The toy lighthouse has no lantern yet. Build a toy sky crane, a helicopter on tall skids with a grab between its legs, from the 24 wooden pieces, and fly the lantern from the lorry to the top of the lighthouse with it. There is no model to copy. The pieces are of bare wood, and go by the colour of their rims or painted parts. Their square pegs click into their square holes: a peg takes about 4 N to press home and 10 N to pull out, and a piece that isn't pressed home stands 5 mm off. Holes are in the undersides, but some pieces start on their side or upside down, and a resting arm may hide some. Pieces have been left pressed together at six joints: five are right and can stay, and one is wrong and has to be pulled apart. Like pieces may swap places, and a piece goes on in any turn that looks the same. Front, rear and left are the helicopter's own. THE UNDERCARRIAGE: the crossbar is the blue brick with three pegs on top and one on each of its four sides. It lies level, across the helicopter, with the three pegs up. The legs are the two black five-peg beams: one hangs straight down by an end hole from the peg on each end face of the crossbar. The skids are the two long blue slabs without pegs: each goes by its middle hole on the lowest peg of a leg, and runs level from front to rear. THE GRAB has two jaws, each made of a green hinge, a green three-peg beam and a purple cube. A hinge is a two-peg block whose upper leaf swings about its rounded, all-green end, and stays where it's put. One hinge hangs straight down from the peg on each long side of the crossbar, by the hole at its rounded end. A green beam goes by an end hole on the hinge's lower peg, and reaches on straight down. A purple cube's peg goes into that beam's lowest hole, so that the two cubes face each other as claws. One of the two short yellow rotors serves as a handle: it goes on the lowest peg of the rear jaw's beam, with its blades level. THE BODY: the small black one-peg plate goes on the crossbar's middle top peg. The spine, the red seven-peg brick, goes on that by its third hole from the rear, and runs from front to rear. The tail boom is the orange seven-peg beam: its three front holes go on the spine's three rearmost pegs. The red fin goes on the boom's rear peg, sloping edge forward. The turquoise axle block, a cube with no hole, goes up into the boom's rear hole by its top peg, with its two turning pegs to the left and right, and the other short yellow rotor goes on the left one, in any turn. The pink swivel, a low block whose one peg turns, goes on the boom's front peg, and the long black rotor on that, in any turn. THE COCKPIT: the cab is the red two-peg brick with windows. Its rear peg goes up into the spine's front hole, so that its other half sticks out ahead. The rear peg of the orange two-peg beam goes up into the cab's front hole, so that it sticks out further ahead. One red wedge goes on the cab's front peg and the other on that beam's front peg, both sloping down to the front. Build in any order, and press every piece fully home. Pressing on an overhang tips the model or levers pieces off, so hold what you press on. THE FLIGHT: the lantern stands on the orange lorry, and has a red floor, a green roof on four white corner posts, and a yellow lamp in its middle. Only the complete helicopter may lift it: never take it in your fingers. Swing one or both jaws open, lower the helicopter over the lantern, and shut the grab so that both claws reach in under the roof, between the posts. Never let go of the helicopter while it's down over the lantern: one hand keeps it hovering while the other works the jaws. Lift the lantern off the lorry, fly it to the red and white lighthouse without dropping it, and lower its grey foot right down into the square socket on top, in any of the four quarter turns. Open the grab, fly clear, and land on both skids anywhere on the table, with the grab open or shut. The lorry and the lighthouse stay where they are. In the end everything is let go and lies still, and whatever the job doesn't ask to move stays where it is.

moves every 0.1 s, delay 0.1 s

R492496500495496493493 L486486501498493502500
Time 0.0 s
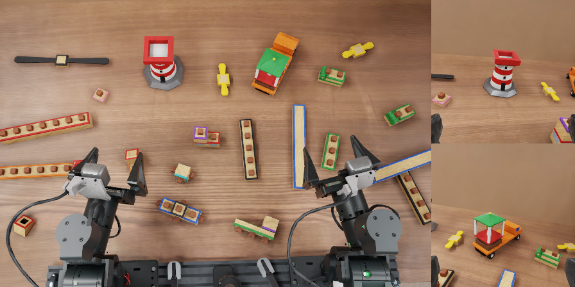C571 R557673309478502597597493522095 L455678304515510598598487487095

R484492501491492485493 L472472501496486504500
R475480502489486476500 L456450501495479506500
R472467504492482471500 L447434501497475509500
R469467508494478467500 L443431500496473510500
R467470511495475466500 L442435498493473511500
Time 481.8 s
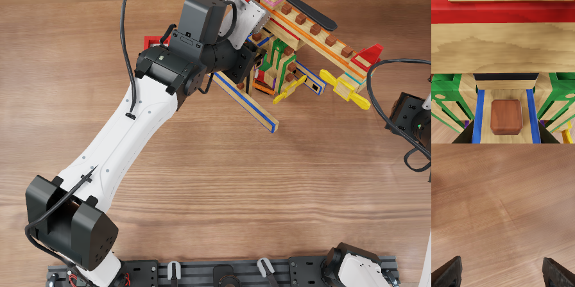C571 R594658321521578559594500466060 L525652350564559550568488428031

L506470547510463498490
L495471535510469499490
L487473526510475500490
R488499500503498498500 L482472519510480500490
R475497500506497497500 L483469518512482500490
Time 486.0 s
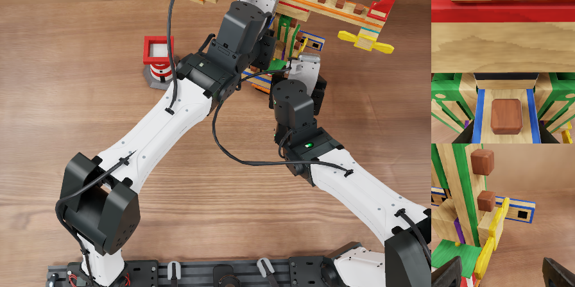C571 R547675352524537590597490478060 L529657363541552574589492456031

R501501510 L500503500
R501500506 L500503501
R502499504 L500503500
R502499503 L500503501
R503499503 L500503501
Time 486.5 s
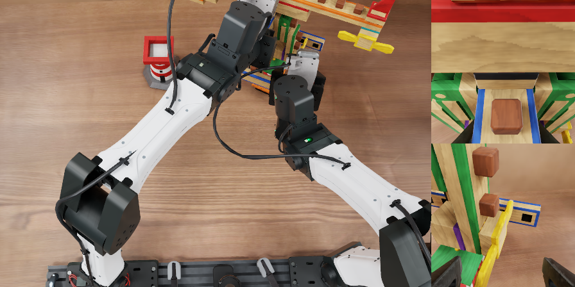C571 R546676354523537590597489480060 L529657363541552574589492456031

R503499503 L500503501
R502500502 L500503501
L500502500
hold
hold
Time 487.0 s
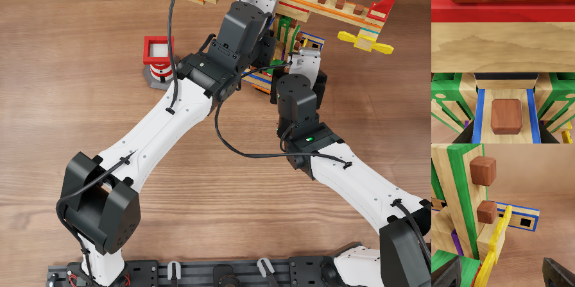C571 R547675355522537590598489481060 L529658364541553574589492456031

hold
R503502500499501501500
R506503500
R509503499
R510502498
R511501496
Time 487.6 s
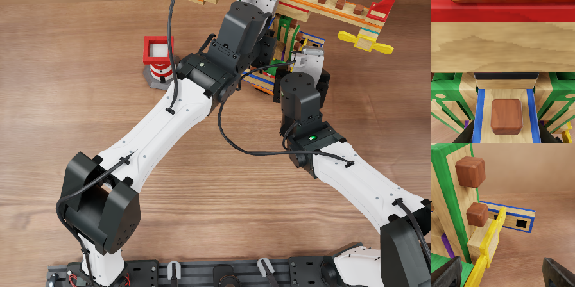C571 R549675356523537590597490480060 L529658364541553574589492456031

R512500494
R513498490
R516496486
R518492482
R518489480
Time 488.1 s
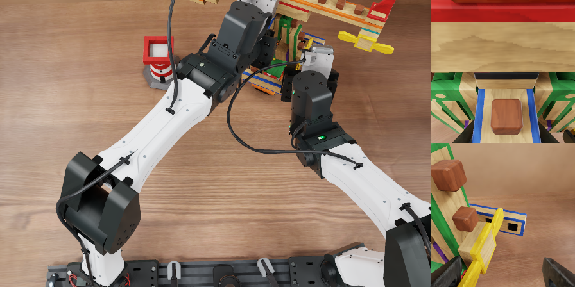C571 R553674356521537590598491480060 L529658364542552574589492455031

R519485479
R520483479
R519480482
R516478485
R510483490 L497501502
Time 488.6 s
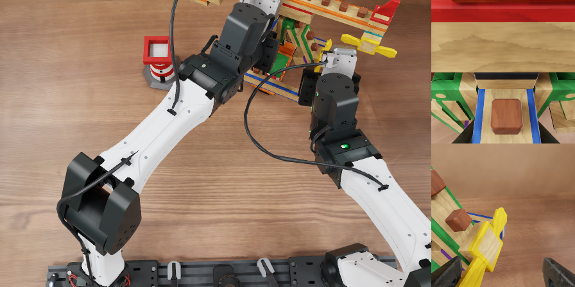C571 R560667350522538590598490480060 L531658362543553573588492454031

R506485494 L495501504
R498493499 L494501504
R492498501502500500500 L494501504
R493498501 L494501504
R496499500 L496501503
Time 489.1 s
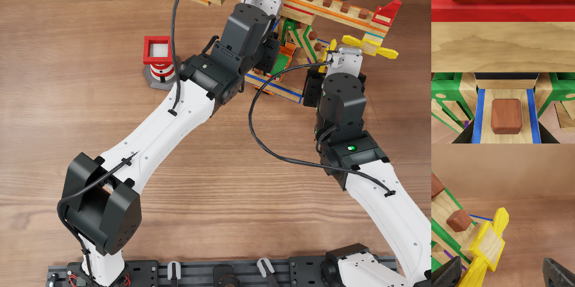C571 R561665349521538590598490481061 L530658362543552573588492454031

hold
hold
hold
hold
hold
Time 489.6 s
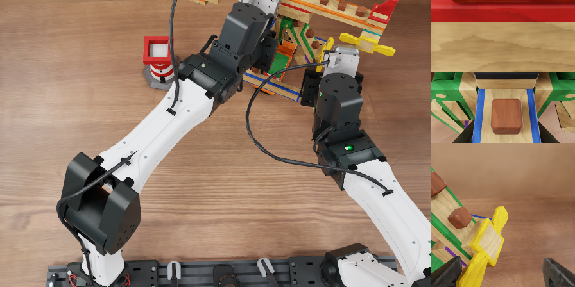C571 R560665349521538590598490481061 L530658363542553574589492455031

hold
hold
R497498490 L500501500
R492495481500499501500
R490491469
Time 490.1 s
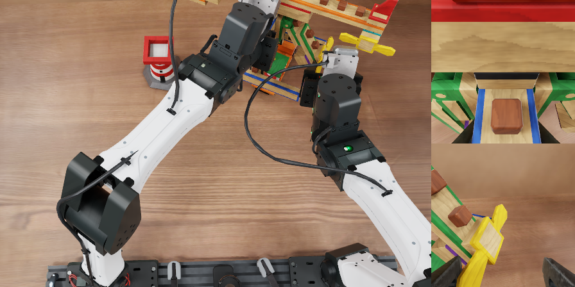C571 R559665348522538590598489481061 L529658363542552574589492455031

R491489463501500500500
R494498465499499498460 L502501499
R497506470497497495460 L502501499
R503522487494491487460 L503504500500500500490
R506533501493484479478 L504508500
